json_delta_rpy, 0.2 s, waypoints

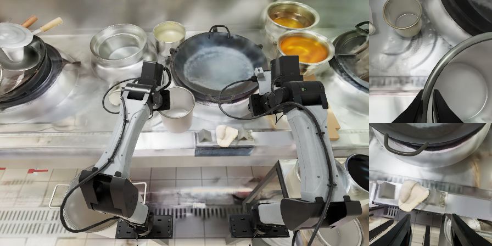R 316 -187 312, 54 9 -84, 17 -99 1, 43. L 383 149 263, 58 -1 -81, 1 -100 2, 10. Camera -111 40 859, 56 2 -83, -1 -100 -3

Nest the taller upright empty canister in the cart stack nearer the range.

{"right": {"position": {"x": 8.5, "y": 22.0, "z": 16.4}, "rotation": {"roll": 0.5, "pitch": -2.0, "yaw": -1.3}, "grip": 0.45}, "left": {"position": {"x": -5.8, "y": -20.2, "z": 18.7}, "rotation": {"roll": -0.1, "pitch": -2.6, "yaw": -1.4}, "grip": 0.00}}
